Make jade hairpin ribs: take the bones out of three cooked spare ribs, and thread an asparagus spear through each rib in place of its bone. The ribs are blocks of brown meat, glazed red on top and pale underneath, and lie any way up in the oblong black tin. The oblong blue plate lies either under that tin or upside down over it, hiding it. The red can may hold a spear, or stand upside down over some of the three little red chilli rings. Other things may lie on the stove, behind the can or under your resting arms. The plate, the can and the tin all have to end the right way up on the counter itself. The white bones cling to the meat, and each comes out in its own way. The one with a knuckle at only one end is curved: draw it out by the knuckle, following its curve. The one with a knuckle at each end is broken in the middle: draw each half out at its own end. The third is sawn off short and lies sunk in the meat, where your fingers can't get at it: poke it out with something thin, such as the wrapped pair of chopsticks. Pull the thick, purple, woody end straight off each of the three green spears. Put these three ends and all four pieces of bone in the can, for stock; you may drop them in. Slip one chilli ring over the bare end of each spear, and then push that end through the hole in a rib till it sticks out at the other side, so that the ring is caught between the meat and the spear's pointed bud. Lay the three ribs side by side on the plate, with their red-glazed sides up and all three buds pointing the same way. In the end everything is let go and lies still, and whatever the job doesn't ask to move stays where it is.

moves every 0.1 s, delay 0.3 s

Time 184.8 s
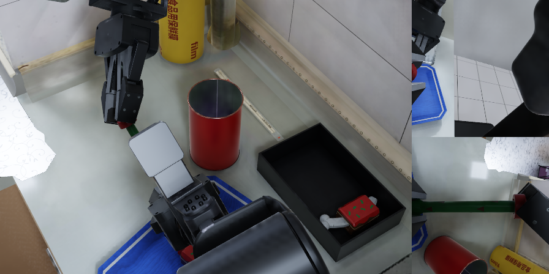C549 R484672373472562573584478551018e520619252 L469649384494556417442565548025e428566434

L502503498
hold
hold
hold
L503504498
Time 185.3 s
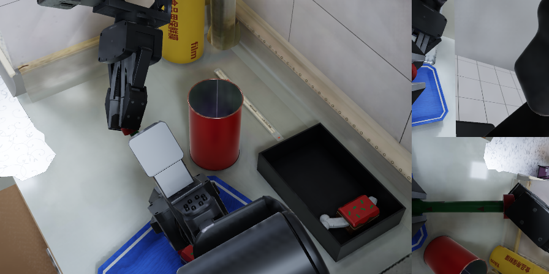C549 R484672373472562573584478551018e520619252 L470651383494556417442565548025e430567434

L506508495
L506510494
L506509495
L503505497499501500514
L501501499499501500514
L500500500500500500512
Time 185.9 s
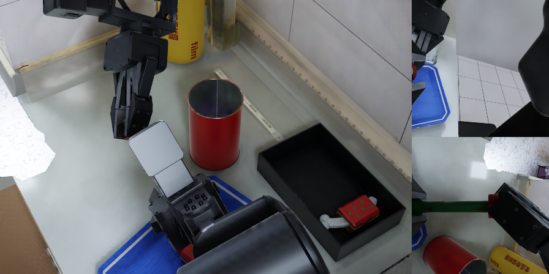C549 R484672373472562573584478550018e520619252 L472654381494556417442565549025e432569434

hold
hold
hold
hold
hold
